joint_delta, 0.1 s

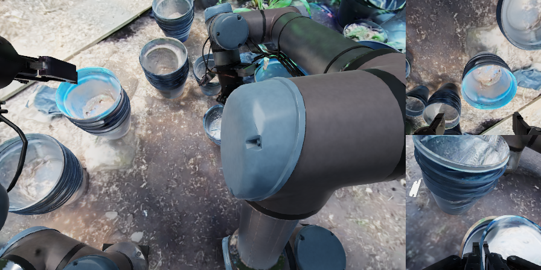R joints 99 -68 96 -80 -99 -31, 419 -154 116, -61 -15 -78, -50 84 23, 6. L joints 72 -125 112 -101 -82 -15, 376 246 442, 44 -6 -90, 16 99 1, 87. Camera 79 -12 789, 38 -3 -92, -12 -99 -2

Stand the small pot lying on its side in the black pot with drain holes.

R500501506494500500515
